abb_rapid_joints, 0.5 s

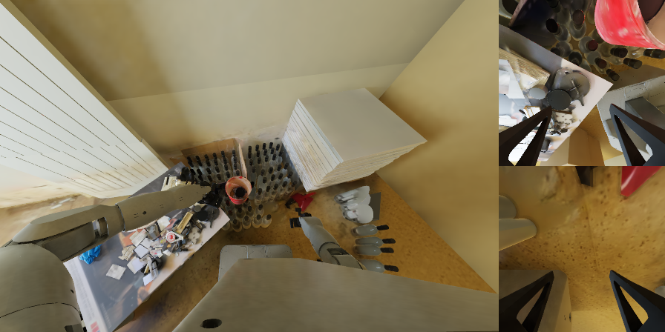R joints -5 -8 3 29 -2 -34 8, 323 -319 -153, 0 1 -100, 0 -100 -1, 89. L joints 41 54 -89 -89 101 48 -30, 402 282 133, -8 -3 -100, -31 -95 5, 88. Torso joints -382. Base. Camera 162 62 1002, 51 -1 -86, -1 -100 1
T_ROB_R: MoveAbsJ [-5.2,-8.4,2.9,29.4,-2.3,-34.5,7.5], vmax, fine, tool0;
T_ROB_R: g_MoveTo 89.4;
T_ROB_L: MoveAbsJ [41.2,54.1,-89.5,-89.1,100.6,47.9,-30.4], vmax, fine, tool0;
T_ROB_L: g_MoveTo 88.5;
Set_torso [-382.0];
Set_base [0.0,0.0,0.0];

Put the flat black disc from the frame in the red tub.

T_ROB_L: MoveAbsJ [39.3,57.2,-90.4,-86.5,112.3,43.1,-35.5], vmax, fine, tool0;
T_ROB_L: g_MoveTo 89.9;
